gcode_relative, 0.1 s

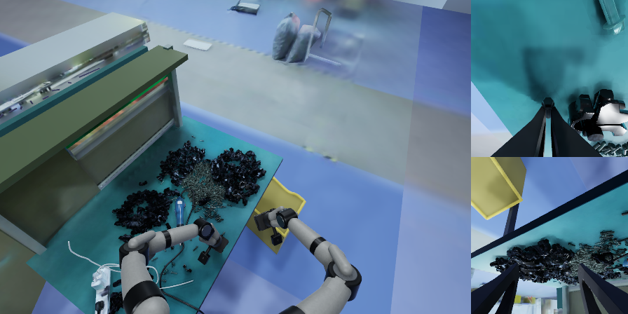R 518 -137 148, 43 26 -87, -50 87 1, 58. L 431 54 18, 22 -12 -97, 49 87 0, 5. Camera -50 -31 1209, 66 4 -75, 9 -100 3

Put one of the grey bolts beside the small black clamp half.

T1 G91 G1 X0.0 Y0.0 Z0.0 A0.0 B0.0 C0.0 S59.2
T2 G91 G1 X-0.5 Y-0.1 Z-2.4 A-0.1 B-0.1 C0.4 S0.0
